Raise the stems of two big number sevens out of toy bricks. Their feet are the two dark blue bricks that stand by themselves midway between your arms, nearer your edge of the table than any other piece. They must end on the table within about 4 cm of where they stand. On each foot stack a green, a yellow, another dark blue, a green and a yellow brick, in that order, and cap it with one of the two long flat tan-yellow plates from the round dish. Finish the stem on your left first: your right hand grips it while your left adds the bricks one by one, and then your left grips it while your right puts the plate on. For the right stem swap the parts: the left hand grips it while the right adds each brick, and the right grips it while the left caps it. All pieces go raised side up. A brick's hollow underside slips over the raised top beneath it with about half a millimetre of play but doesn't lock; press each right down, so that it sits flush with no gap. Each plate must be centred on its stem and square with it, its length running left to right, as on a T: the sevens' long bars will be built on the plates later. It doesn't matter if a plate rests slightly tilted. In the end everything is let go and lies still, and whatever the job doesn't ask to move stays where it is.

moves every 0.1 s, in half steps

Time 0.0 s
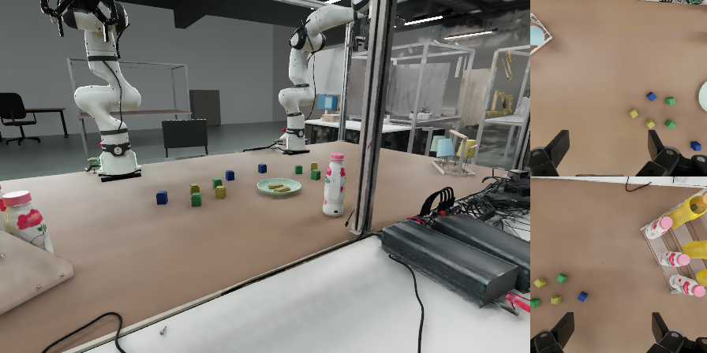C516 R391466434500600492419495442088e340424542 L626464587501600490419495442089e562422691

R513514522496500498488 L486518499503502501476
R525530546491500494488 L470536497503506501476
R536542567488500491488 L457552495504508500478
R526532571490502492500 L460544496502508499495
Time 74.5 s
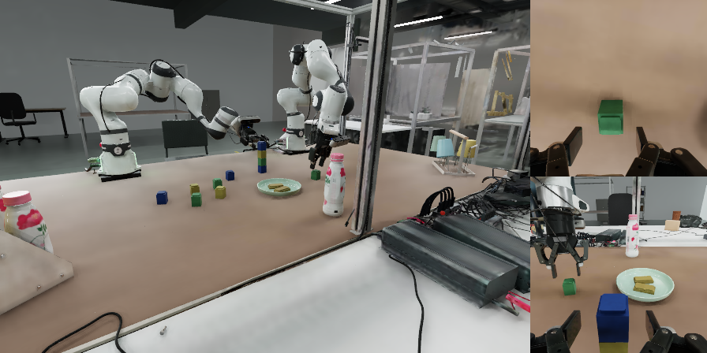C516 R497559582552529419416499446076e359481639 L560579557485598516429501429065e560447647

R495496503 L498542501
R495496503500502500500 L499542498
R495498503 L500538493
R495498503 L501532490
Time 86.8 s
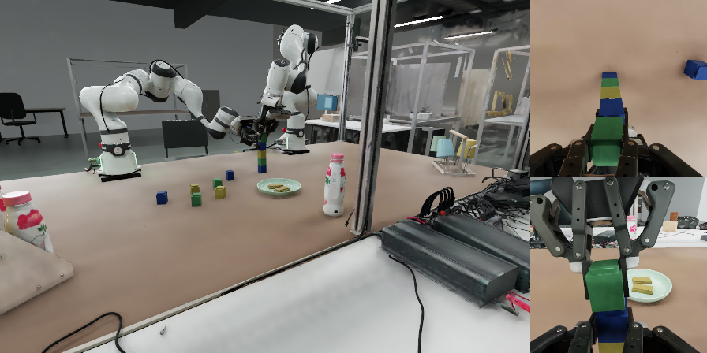C516 R497558582550528419415499447032e359481639 L497550585478595521417493445032e545428671

R502508499 L475506497508500505490
R502508499 L477506493508500505490
R502508499 L476506496508500505490
R502508499 L478506499508500505490
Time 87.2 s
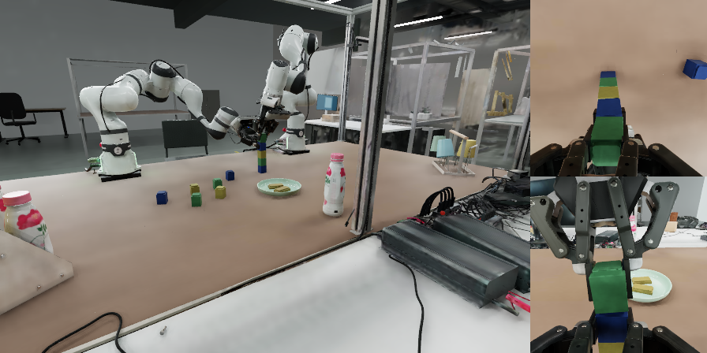C516 R497558582550528418415499447032e359481639 L496550584478595521417493445032e544428670

R502508499 L480508502508500505490
R502508499 L484510505508502505490
R502508499 L484510505508502505490
R502508499 L484510505508502505490
R502508499 L484510505508502505490
R502508499 L484510505508502505490
R502508499 L484510505507502503490
R502508499 L484510505505500504490
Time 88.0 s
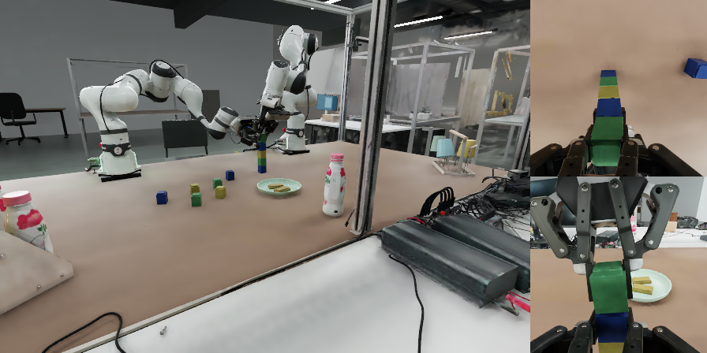C516 R497558582550528418415499447032e359481639 L496550584477595523417494445032e544429670

R502508499 L486510504
R502508499 L486510504
R502508499 L486510504
R503508498 L486510504
R503508498 L486510504
R503508498 L486510504
R503508498 L486510504
R503508498 L488514503
R503508498 L489520502498498501490
R503508498 L488518503498498497490
R503508498 L488518503498498492490
R503508498 L488518503496500489490
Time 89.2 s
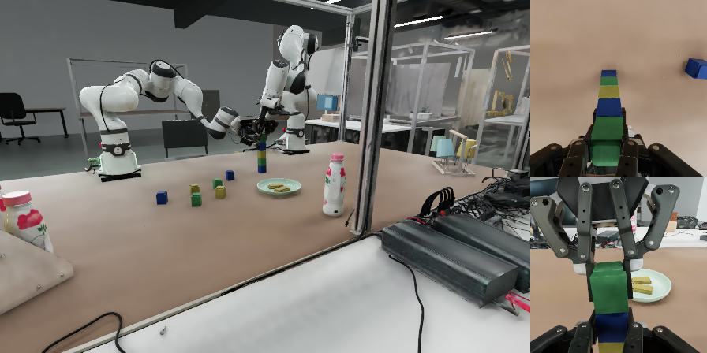C516 R496558582550528418415499447032e359481639 L496551584479595523417495445032e544429669

R503508498 L489518502495500484490
R503508498 L492516502495500484490
R503508498 L496516500495500484490
R503508498 L497512499496500489490
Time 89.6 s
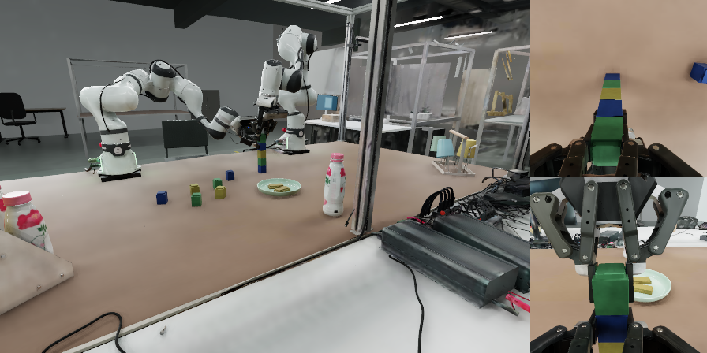C516 R496558582550528418415499447032e359481639 L496551585486597522416500445032e543429669

R503508498 L500510500496498493490
R503508498 L500508500498498497540
R503508498 L500508500498498497540
R503508498 L500508500498498497540
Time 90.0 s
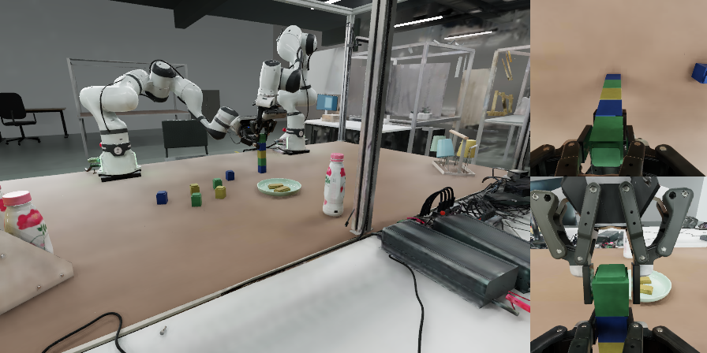C516 R497558582550528418415499447032e359481639 L495552585487597522416501445050e543429669

R503508498 L502504496498498497530
R502508499 L512474486496498498516
R502508499 L519444474493498497500
R502508499 L527416467493498497500
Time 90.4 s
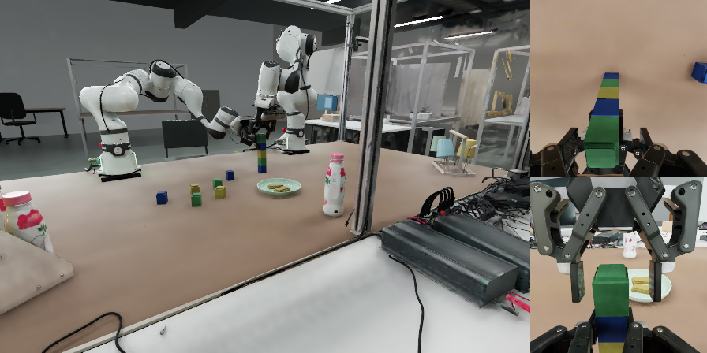C516 R497558582550528418415499447032e359481639 L494551584487597522417501445073e542429669

R502508499 L534398468
R502508499 L538398475
R502508499503498501540 L564422487495494496500
R502508499503498501540 L588450498495490496500
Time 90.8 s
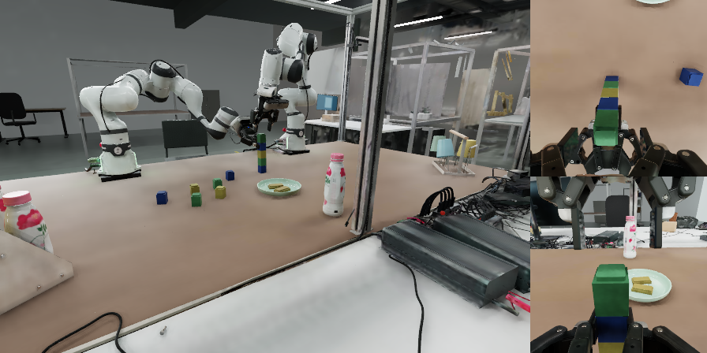C516 R496559582550529418415499447036e359481639 L498540580487597521418501443073e544428671

R502508499503498501540 L604472510498486497500
R505502497500498500536 L611490522498484497500
R509486495499498498524 L612500531496484498500
R509480495499498498511 L608506535496484500500
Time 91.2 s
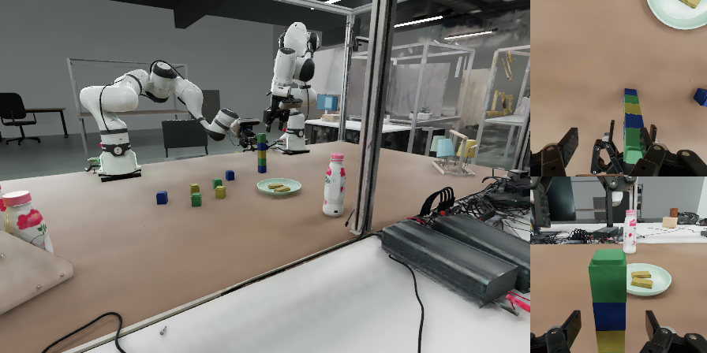C516 R496562582550530419415499447076e359482639 L513541580487597521424504436073e546427673

R507480496 L581500530494490501500
R503484498 L576502529492490502492
R500492500 L578504528492488502492
R498496501 L585510528492486502493
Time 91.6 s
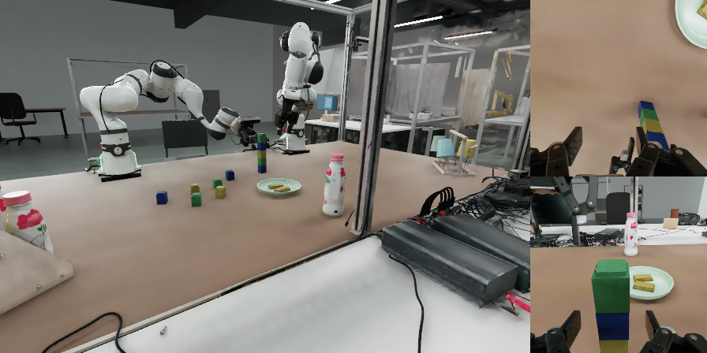C516 R497560582551530419415500447076e359481639 L525544582487597520428505430065e549426676

R497498502 L569504526493490504500
R496490500 L572506527491490505500
R497480502 L574508525491488505500
R496472500 L582512528491486505500
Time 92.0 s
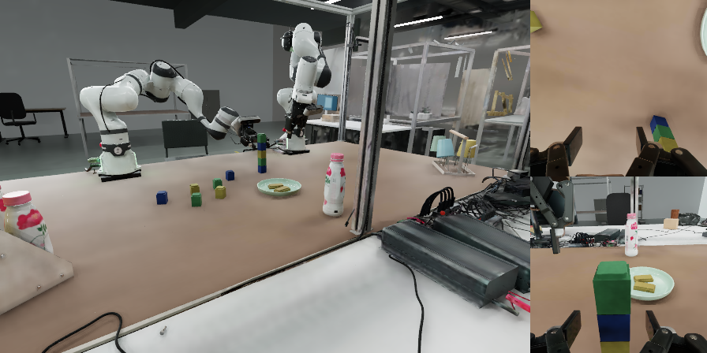C516 R498559582551529419415501447076e359481639 L536548585486597519433505426065e551425677

R495474499 L566506523491490505500
R492474498 L567506525491488505500
R487474498 L568508524491488505500
R486472497 L577512526491486505500
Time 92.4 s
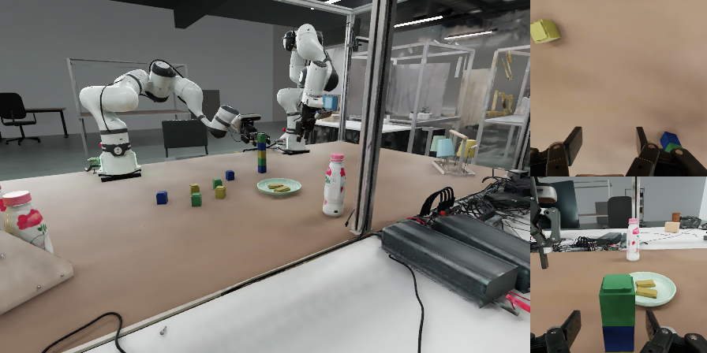C516 R499555582552528419416501446076e358481639 L547553587486597518438506422065e553425678

R485476498 L563504523491488505500
R483476499501502506500 L566506523491488505500
R482474497501502506500 L569510521490486503500
R482470497501502506500 L576514522490484503500
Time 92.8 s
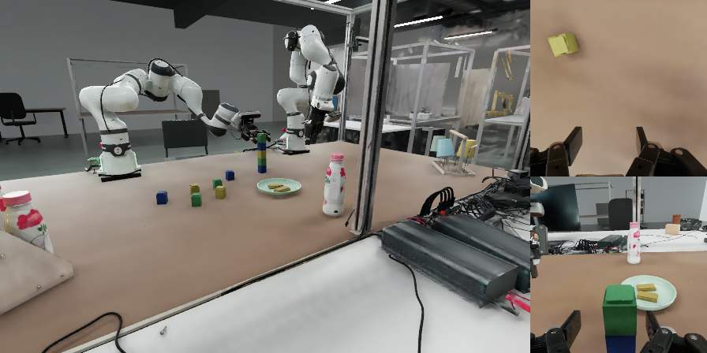C516 R499552582552527419416502446076e357480639 L558556589485597517444506417065e555425678

R481476495501502506500 L561510519491488505500
R481484495501502506500 L564512520491488505500
R481492495500502507500 L567516518491488505500
R482496494500502507500 L579522518491486505500
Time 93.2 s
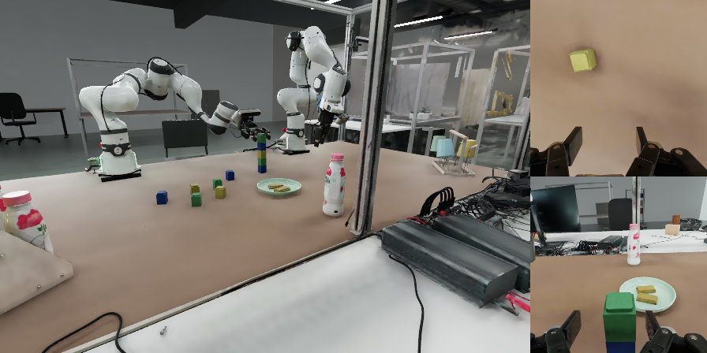C516 R499550582552528419416501446076e357478639 L569559592484598515450505414065e557425678

R482496494500502507500 L562520514491488505500
R484496496 L564528513491486505500
R487498498 L566534512493486504500
R491500501 L568538512492484502500
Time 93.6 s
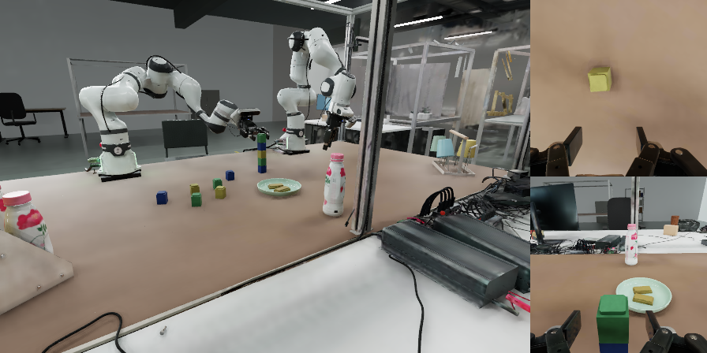C516 R497549582551529419416499446076e356476638 L579564594483598513457504410065e560426676

R497502502 L557530510493488504500
L541536506493492504500
L525536503493496504500
R504502500 L518536499492498502500
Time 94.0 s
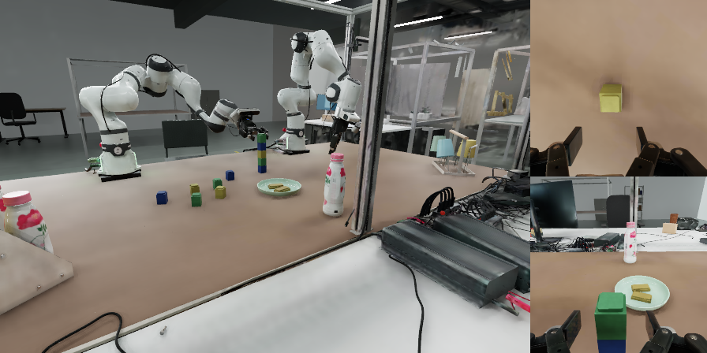C516 R496549582550530419415499447076e356474638 L586570596482598512461505408065e563428673

R504502500 L512532497492498502500
R506500499 L513526499493498504500
R506500499 L513520499493498504500
R506500499 L515514498491500505500
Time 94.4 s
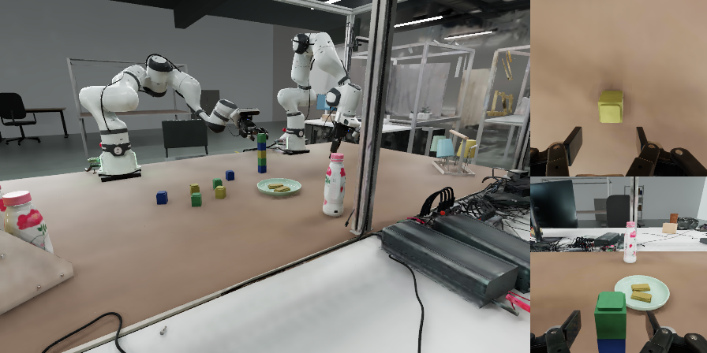C516 R496549582550530419415499447076e356474638 L586576596482598512461505408065e564430670

R506500499 L515512498490500503500
R506500499 L514510496492500502500
R504500500 L512512497492498502500
R504500500 L511506498492498502500
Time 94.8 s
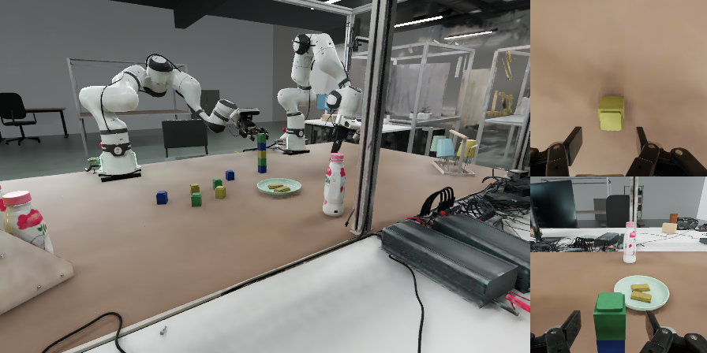C516 R496549582550530419415499447076e356474638 L587578596482598512462504408065e565431668

R505500501 L510502497492500502500
R505500501 L510498497492500502500
R505500501 L508494498492500502500
R505500501 L508492498493500504500
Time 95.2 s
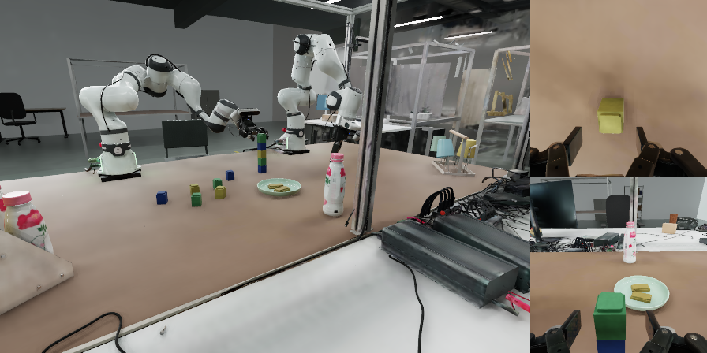C516 R496549582550530419415499447076e356474638 L588579596482598511462504408065e565431668

R504500502 L508492498493500504500
L509494499494500501500
L505494501
L499494503
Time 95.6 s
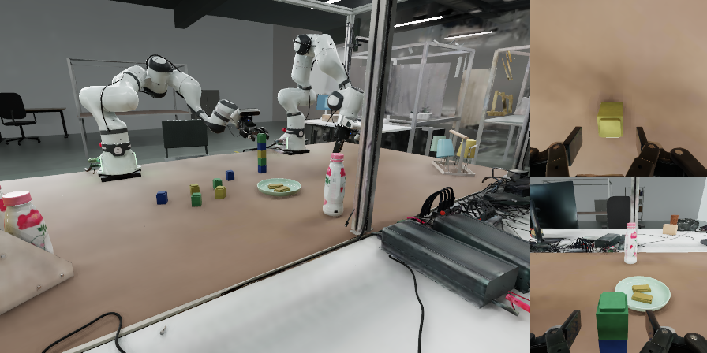C516 R497549582551529419415499447076e356475638 L589579595481598509462501408065e566431668

L496494505
L494494506
L496494505
L495494503
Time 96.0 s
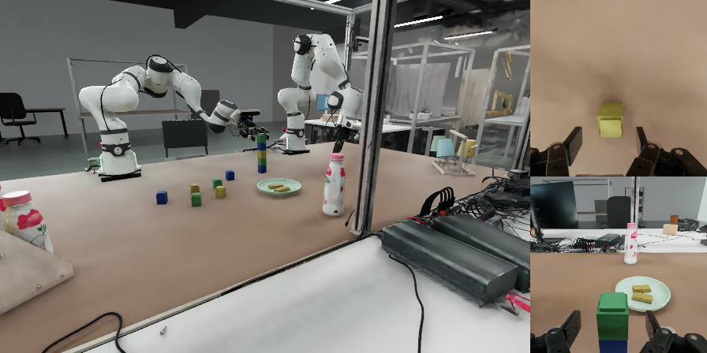C516 R497549582551529419415499447076e356475638 L589579596481598509462501408065e566431668

L497494502
L496494500
L497496499
hold
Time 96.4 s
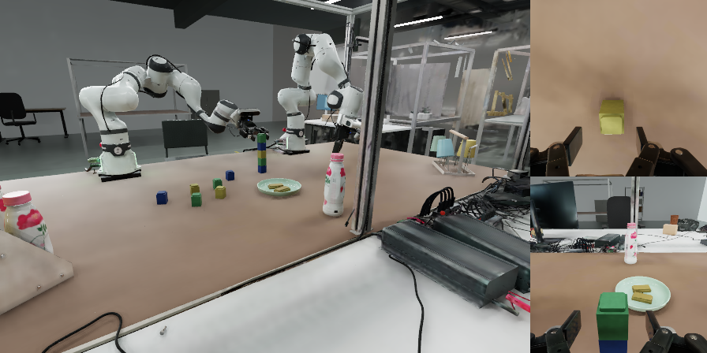C516 R497549582551529419415499447076e356475638 L589578596481598508462500408065e566431669

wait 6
R500500500 L500520500
R500498500 L499534498
L501546497
L501548495
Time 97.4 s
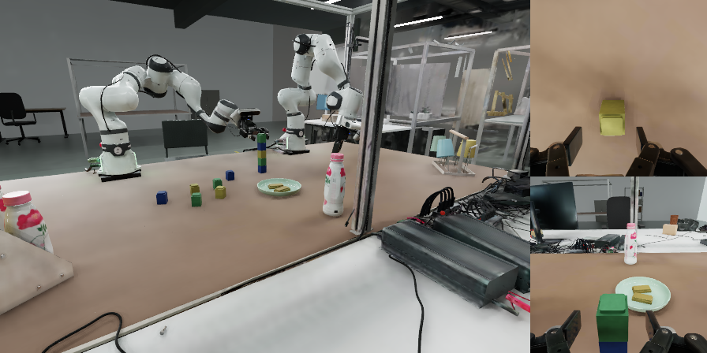C516 R497549582551529419415499447076e356475638 L588580596481598508462500407065e566431668

L501548495
L502542492
L502538492
L503534489
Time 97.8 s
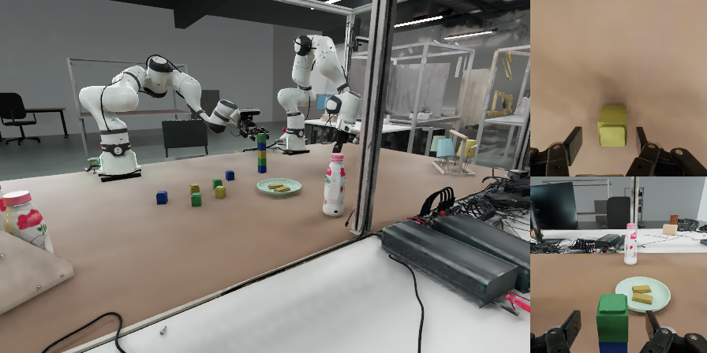C516 R497549582551529419415499447076e356475638 L588584597481598508462501407065e567433666

L503534489
L503530489
L504526488
L504522488
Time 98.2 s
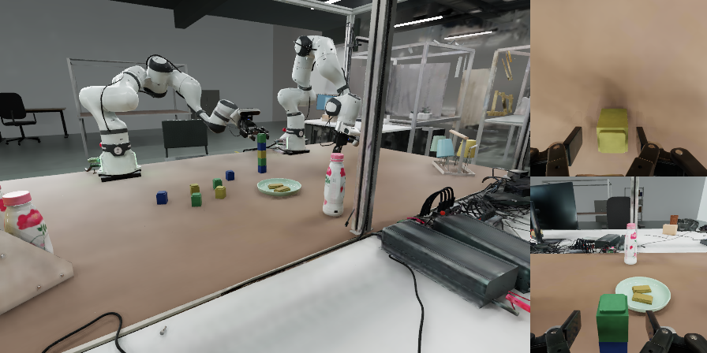C516 R497549582551529419415499447076e356475638 L588587597482598509462501407065e567434664

L504518488
R499500498 L504516488
L503516486
L503516486
R499502498500500500478 L504514488501500502484
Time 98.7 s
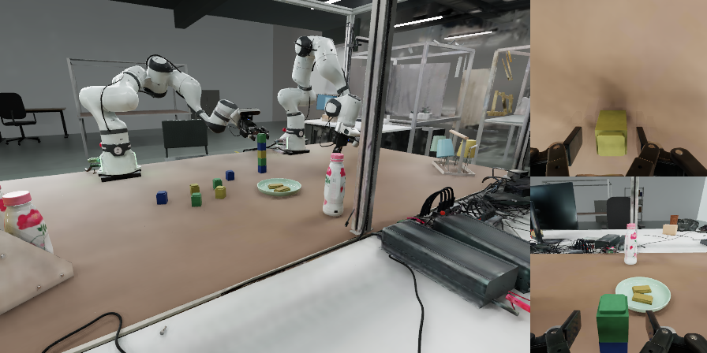C516 R497549582551529419415499447076e356475638 L588588597481598508462501408064e567434663

R499502498500500500478 L505512490501500502484
R499502498500500500460 L505508492501500502460
R499502498500500500460 L502504496501500502460
R499502498500500500460 L501498502501500502460
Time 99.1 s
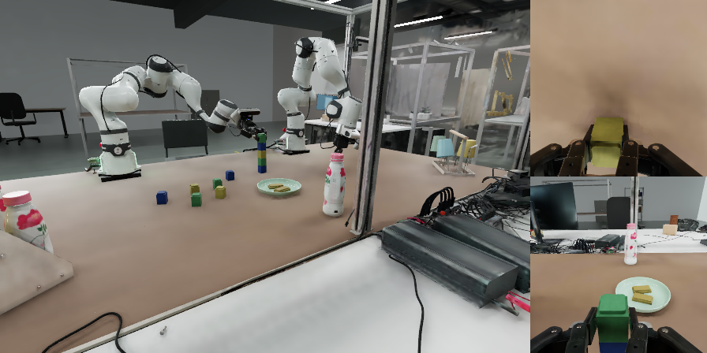C516 R497549582551529419415499447036e356475638 L589590595481598509462501408032e568436661

R499502498500500500460 L499496503500500500469
R499502498500500500468 L499496505501500502469
R499502498500500500469 L497496507501500502469
R499502498500500500469 L497496507
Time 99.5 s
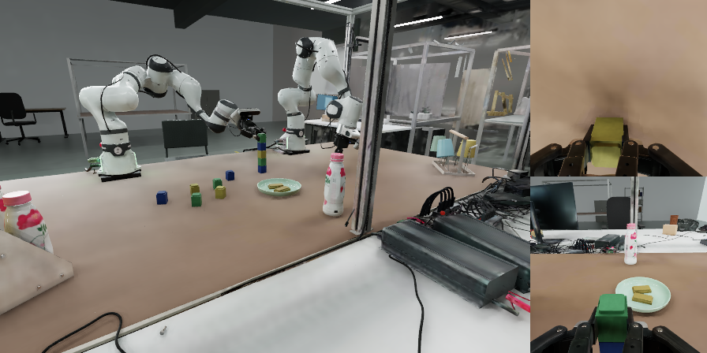C516 R497549582551529419415499447032e356475638 L589590595481598509462501408032e568436661

L498496504
L498496504
L497496502
L498496501
L498496501
L498496501
L498496501
L498496501
L498496501
L500496500
L501496502
L501496502
hold
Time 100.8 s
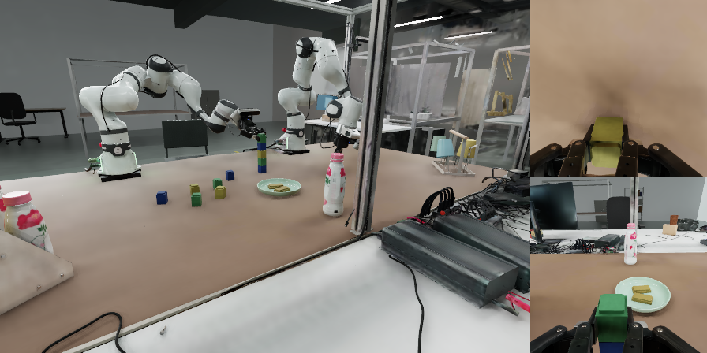C516 R497549582551529419415499447032e356475638 L588589595480598509462501408032e568436662

hold
hold
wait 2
R500504500 L499470503500502500490
R500506500 L499440503500504500490
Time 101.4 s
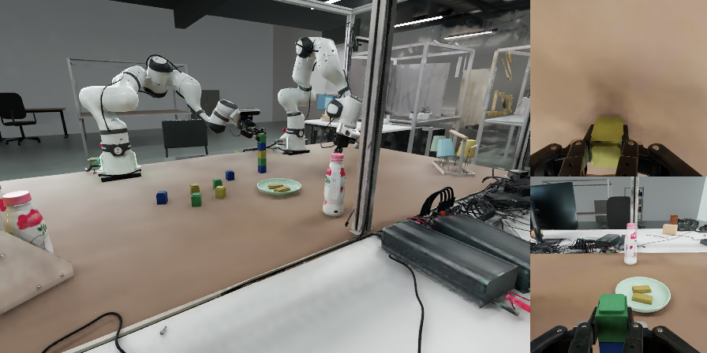C516 R497549582551529419415499447032e356475638 L588588595480598509462501408032e568435663

R500510500 L501414502500506500490
R500510500 L504426502
R500510500 L493426504499510498490
R500510500 L478432506501514497490
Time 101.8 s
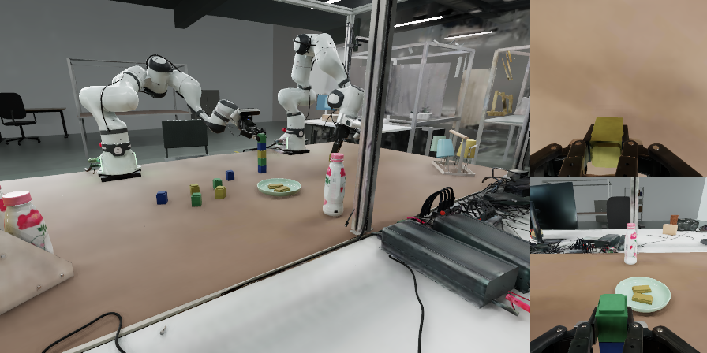C516 R497549582551529419415499447032e356475638 L586576594477597508460498408032e565430670

R500510500 L466432506502518499490
R500510500 L447438502502520496490
R500510500 L436442499502520496490
R500510500 L429450499501520495490
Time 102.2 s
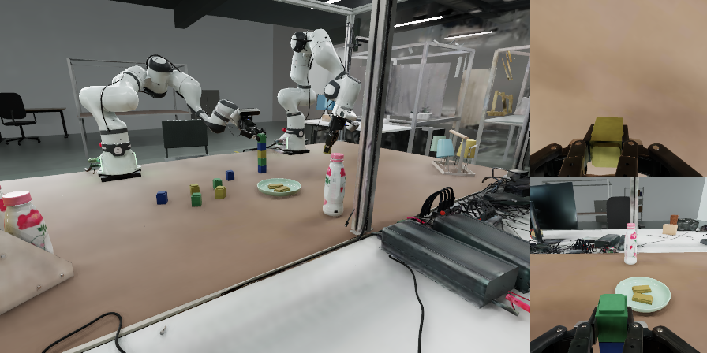C516 R497549582551529419415499447032e356475638 L577565593475596510452496412032e562427675

R500510500 L452468501503514493490
R500508500 L453470500503512493490
R500508500 L451468499503512493490
R500510500 L439462495503512493490
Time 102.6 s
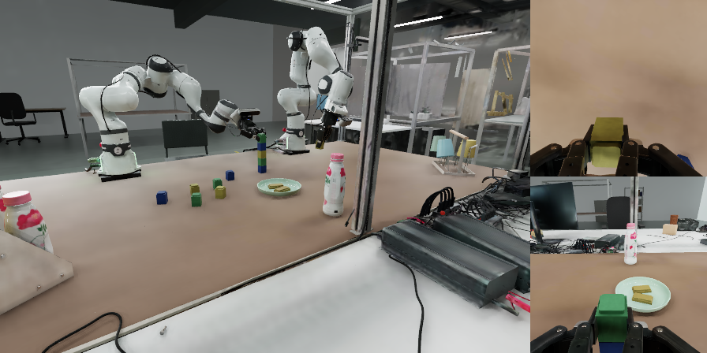C516 R497549582551529419415499447032e356475638 L567560593475596511445495416032e558425679

R500510500 L455470495503510493490
R500508500 L449466493503508493490
R500508500 L446464493501510495490
R500508500 L437458489501510495490
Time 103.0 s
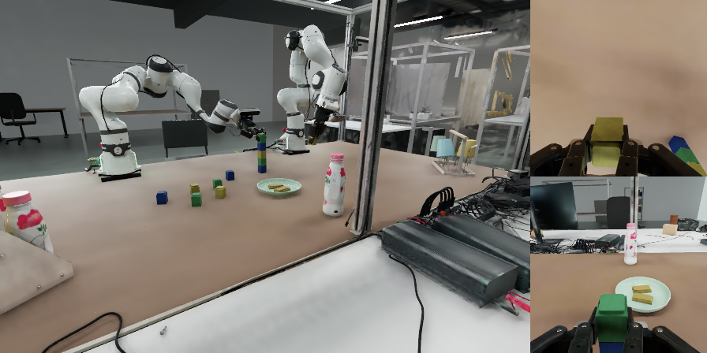C516 R497549582551529419415499447032e356475638 L558555592475596513440495420032e556423682

R500508500 L452468487501506495490
R500510500 L449464484501506495490
R500508500 L445460482502508496490
R500508500 L434454479502510496490
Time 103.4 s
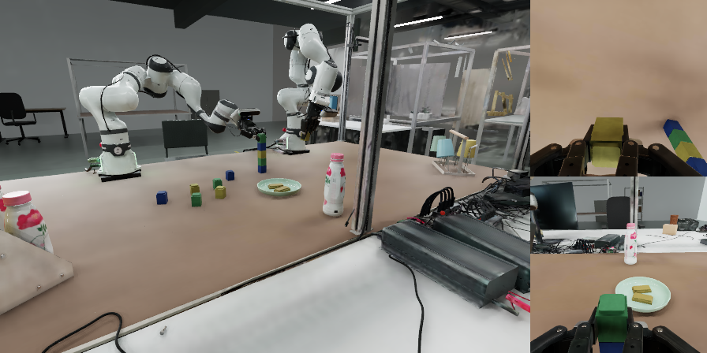C516 R497549582551529419415499447032e356475638 L548549592475596515434495425032e553422685

R500508500 L447464478502506496490
R500508500 L444464478501506497490
R500510500 L440462478501506497490
R500508500 L430456477501508497490
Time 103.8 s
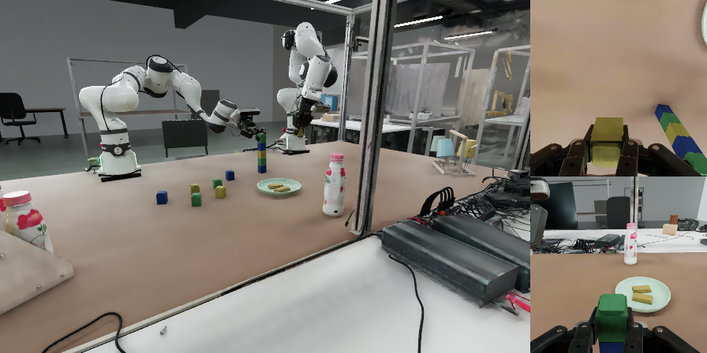C516 R497549582551529419415499447032e356475638 L539544591476596516430494429032e551422686

R500508500 L444464478
R500508500 L439462476502504499490
R500508500 L434462477500504500490
R500508500 L423458474500506500490
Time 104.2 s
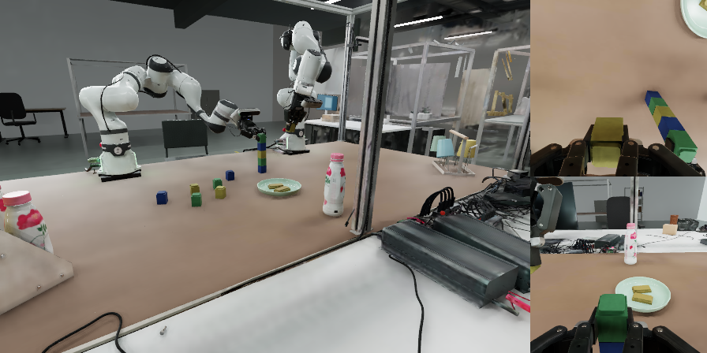C516 R497549582551529419415499447032e356475638 L529538589476595518425493434032e550422687

R500508500 L440468478
R500508500 L433472478502504499490
R500508500 L427476476503504501490
R500508500 L415478472501506502490
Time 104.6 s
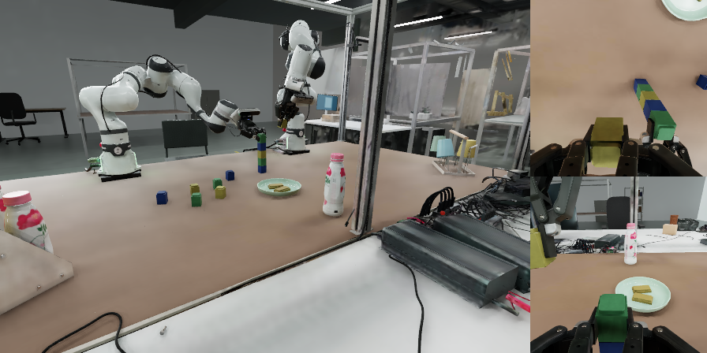C516 R497549582551529419415499447032e356475638 L519533589476595518422492438032e548422687

R500508500 L432486473
R500508500 L429498471503504501490
R500508500 L429508468503504501490
R500508500 L428512466504506502490
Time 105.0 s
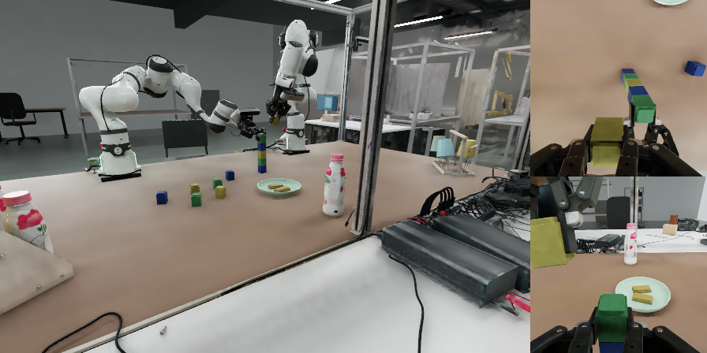C516 R497549582551529419415499447032e356475638 L509531588476595519418491443032e547422686

R500508500 L432516464505504501490
R500508500 L443516464
R500508500 L459522467504498500490
R500508500 L470528469
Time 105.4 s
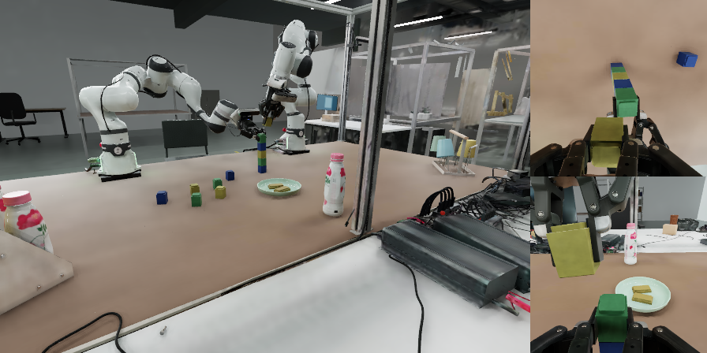C516 R497549582551529419415499447032e356475638 L502532587476595521416490446032e546423682

R500508500 L475530471
R500508500 L478530471502496499490
R500508500 L479530469
R500508500 L478530467
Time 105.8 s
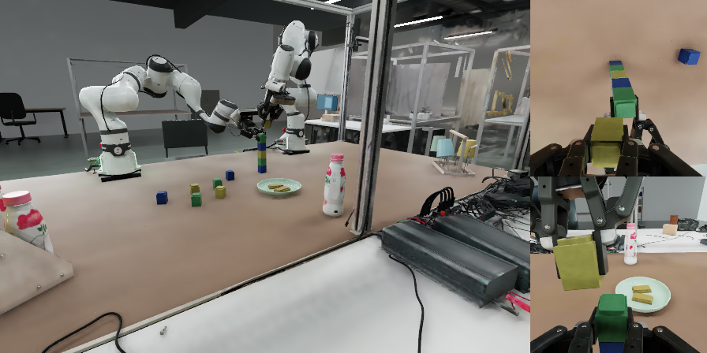C516 R497549582551529419415499447032e356475638 L500534588476594522416491447032e546424680

R500508500 L478530467
R500508500 L478528467
R500508500 L482524466
R500508500 L485520467
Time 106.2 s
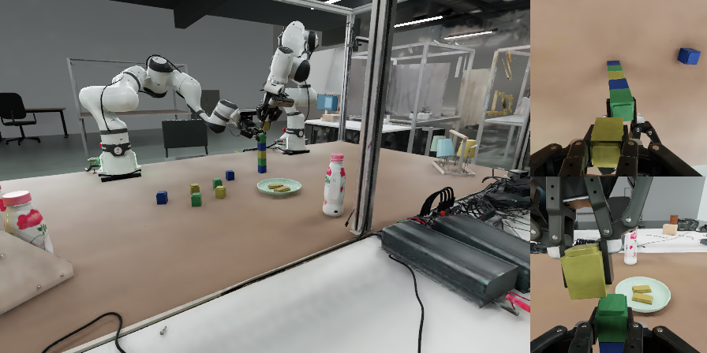C516 R497549582551529419415499447032e356475638 L499536587475594522416490447032e545424679

R500508500 L488516468
R500508500 L488514468
R500508500 L488514468
R500508500 L489514474
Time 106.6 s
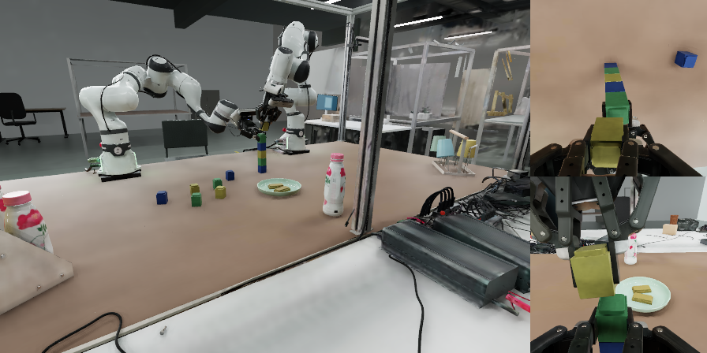C516 R497549582551529419415499447032e356475638 L498537585475594521417490446032e545425677

R500508500 L493512481
R500508500 L500508488
R500508500 L507502496
R500508500 L510498501
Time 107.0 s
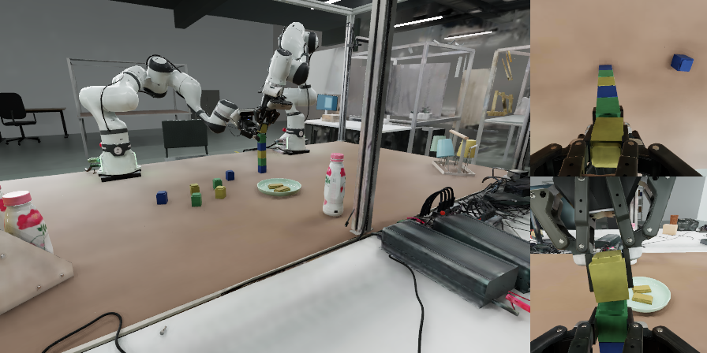C516 R497549582551529419415499447032e356475638 L496539583474594522417490444032e545426674

R500508500 L511496503
R500508500 L509496504
R500508500 L508496505
R500508500 L506496506
